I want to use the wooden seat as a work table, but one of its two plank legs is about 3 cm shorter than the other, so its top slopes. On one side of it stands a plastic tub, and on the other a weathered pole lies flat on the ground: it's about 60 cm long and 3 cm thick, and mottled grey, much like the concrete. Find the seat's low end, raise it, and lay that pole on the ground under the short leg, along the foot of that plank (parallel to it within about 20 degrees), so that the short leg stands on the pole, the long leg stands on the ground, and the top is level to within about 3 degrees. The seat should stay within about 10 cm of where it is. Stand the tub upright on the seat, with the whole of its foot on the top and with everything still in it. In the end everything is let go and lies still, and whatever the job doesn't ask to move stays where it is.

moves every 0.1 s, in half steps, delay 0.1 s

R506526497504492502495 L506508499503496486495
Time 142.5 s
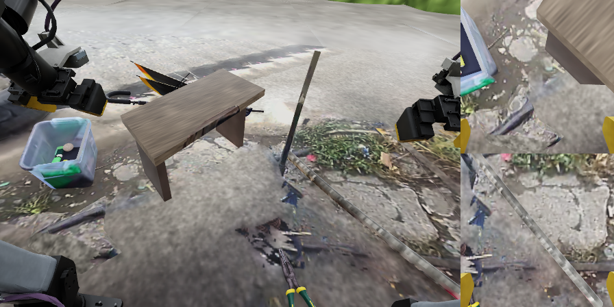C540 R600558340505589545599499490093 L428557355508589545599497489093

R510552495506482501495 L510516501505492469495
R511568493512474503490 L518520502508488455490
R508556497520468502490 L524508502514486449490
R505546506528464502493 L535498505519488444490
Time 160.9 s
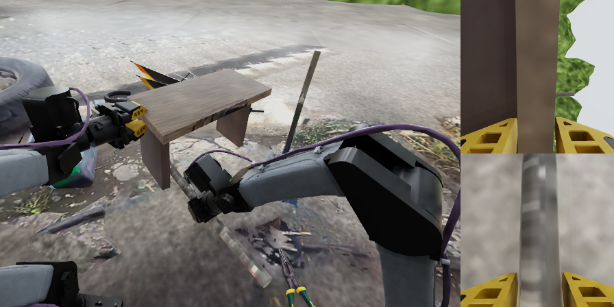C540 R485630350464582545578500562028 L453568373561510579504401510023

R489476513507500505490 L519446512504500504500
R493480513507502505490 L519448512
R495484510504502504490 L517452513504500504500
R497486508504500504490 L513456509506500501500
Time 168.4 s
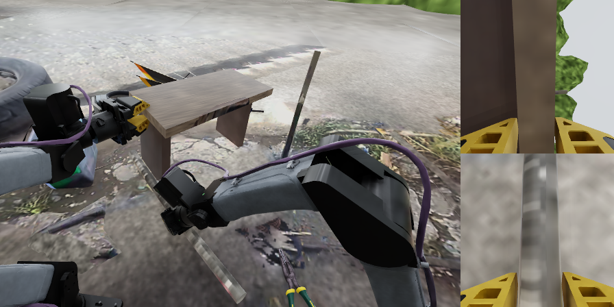C540 R470631342460580545576502565028 L454566374562505578501400506022

R507500505 L495492494
L498490496
L498488496
L500488496
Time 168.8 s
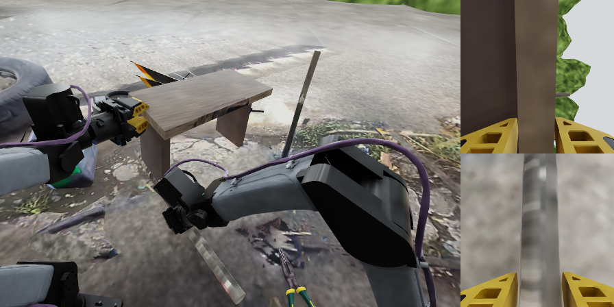C540 R472631343462580548578500562028 L454566374560507579502400508022

L500488496
L500488498
L500490498
L502490498
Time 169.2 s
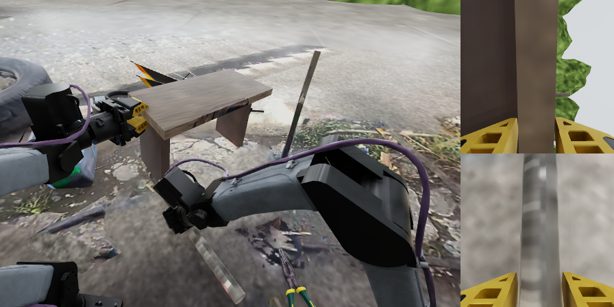C540 R472631343463579548578500562028 L453566374560507579502400508022

L502490498
L502490498
L502490498
L504490498
L504490498
L502490498
R495500494 L500514500496500500500
R493500493 L500538500490500501500
R493500493 L498556496488500499500
R496500496 L493574493486500497500
R498502502 L491584487486500495500
R500504504 L488596483485500493500
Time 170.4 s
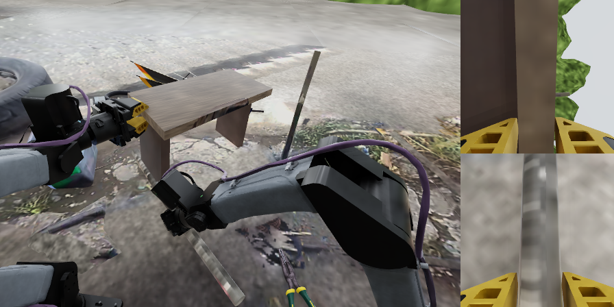C540 R471631342462579547577500563028 L453567373560507579501400507022

R500506504 L488594483485500493500
R500506504 L488592483485500493500
R500506504 L491592485483500493500
R502506504 L491592485481500494500
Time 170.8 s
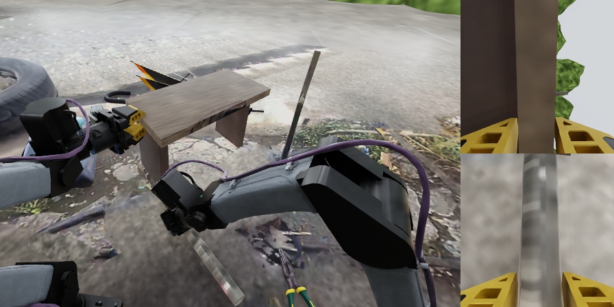C540 R470631342462579547577500563028 L451570371560502580498400504022

R502508504 L493586489482502496500
R500504504 L495588490478502496500
R500504504 L495592492476502496500
R502504504 L495596490476502496500
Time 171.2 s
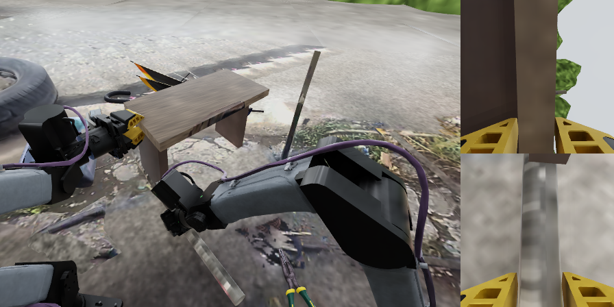C540 R471631342462579547577500563028 L451572370560500580497400503022

R500504502 L495600490474500496500
R500504504 L497604490470500497500
R502504504 L497602490470500499500
R502504502 L497600492470500499500
